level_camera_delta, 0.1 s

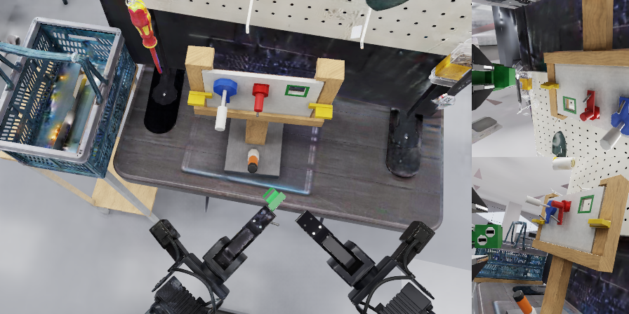R 118 657 116, -71 -6 70, 12 97 20, 46. L 51 666 124, 69 -21 69, -11 -98 -18, 14. Camera 857, 0 94 33, 100 0 0

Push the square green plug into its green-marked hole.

R500500500500500500501 L501496501501500500486
